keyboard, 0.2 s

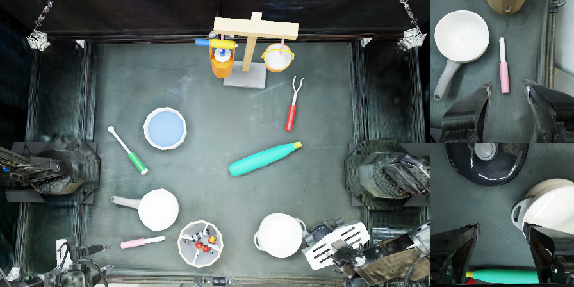R 249 749 -142, -6 99 11, -88 0 -47, 51. L -288 710 -207, 59 80 10, 18 -1 -98, 36. Camera 843, -3 99 11, 100 3 0

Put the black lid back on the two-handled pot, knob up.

R> d17 f3 s19 k2 q4 l1
